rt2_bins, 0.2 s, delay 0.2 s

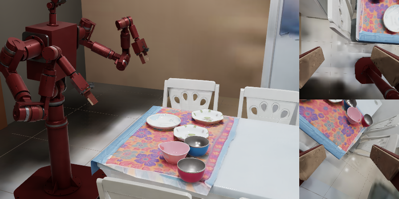R 471 -410 289, 62 1 -78, 50 -77 39, 74. L 465 411 292, 39 -1 -92, -2 -100 1, 74. Base. Head 0 38. Camera 1169 -1813 863, -27 90 -34, 96 29 0

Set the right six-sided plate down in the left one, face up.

0 128 128 128 128 128 128 0 128 128 128 128 128 128 0 135 132 129 128 128
